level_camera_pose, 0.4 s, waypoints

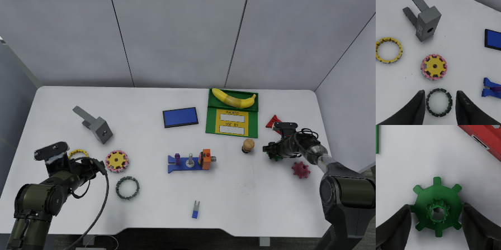R 351 931 373, 0 97 25, 100 0 -1, 49. L -254 689 233, 5 81 58, 93 -24 26, 30. Camera 952, 2 89 46, 100 -2 0
R588733343500597525600500499049 L437672308505581558593476526030

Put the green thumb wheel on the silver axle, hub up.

R588733344500597526600500499000 L437672308505581558593476526031
